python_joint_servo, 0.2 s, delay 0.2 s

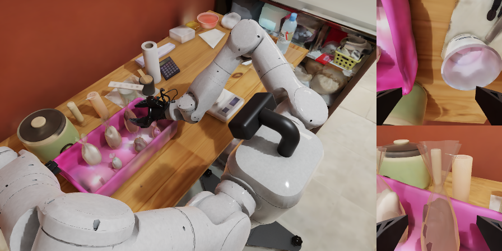R joints 21 -65 -54 -111 110 -33 -36, 533 16 130, 83 48 -29, 50 -86 -1, 74. L joints 108 54 -80 -94 35 -38 2, 480 427 206, 42 4 -91, -9 100 0, 89. Camera -28 321 868, 39 -45 -81, -76 -65 0
right.servo_j([0.366, -1.141, -0.935, -1.930, 1.923, -0.575, -0.622])
right.gripper.move(0.074)
left.servo_j([1.879, 0.949, -1.402, -1.646, 0.609, -0.656, 0.027])
left.gripper.move(0.089)

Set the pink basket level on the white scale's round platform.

right.servo_j([0.437, -1.102, -0.933, -1.996, 1.941, -0.544, -0.625])
right.gripper.move(0.090)
